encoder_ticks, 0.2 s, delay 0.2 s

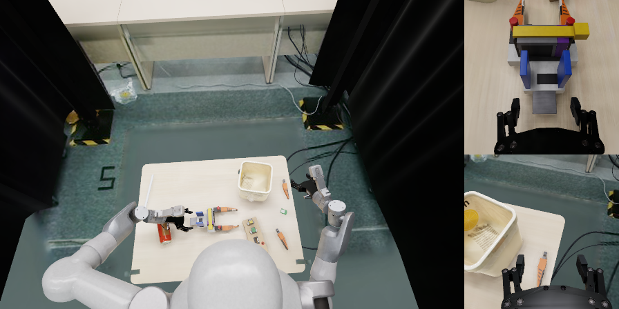R joints 0 16 24 -119 -19 61 60, 467 -322 217, 79 25 -56, 28 -96 -3, 69. L joints -78 65 120 -87 -47 -15 -45, 354 199 59, 2 -75 -66, -100 -3 0, 68. Camera 48 -8 1299, 46 -1 -89, -6 -100 -2
2051,2226,2321,691,1828,2740,2734,69,1165,2785,3408,1053,1510,1883,1532,68

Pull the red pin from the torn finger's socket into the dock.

2051,2226,2321,691,1828,2740,2734,69,1181,2780,3407,1077,1499,1849,1525,69
